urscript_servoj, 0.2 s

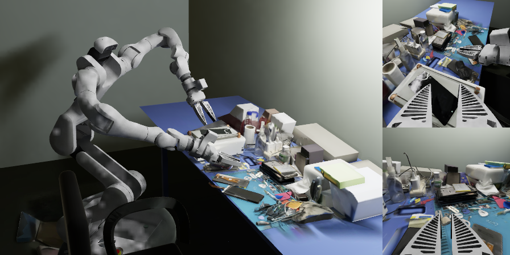R joints 24 -53 -107 -106 83 4 -27, 696 -33 63, 80 44 -40, 48 -88 0, 22. L joints -101 71 152 -141 -129 26 40, 499 144 187, 59 -25 -77, -39 -92 -1, 61. Camera 1066 -1665 841, -32 88 -34, 94 34 0
servoj([0.4180, -0.9279, -1.8621, -1.8534, 1.4424, 0.0697, -0.4739]) # right
rq_move(207) # right
servoj([-1.7666, 1.2344, 2.6612, -2.4677, -2.2465, 0.4564, 0.6919]) # left
rq_move(126) # left

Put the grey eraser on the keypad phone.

servoj([0.4141, -0.9553, -1.8632, -1.9411, 1.4263, 0.0626, -0.5366]) # right
rq_move(217) # right
rq_move(124) # left
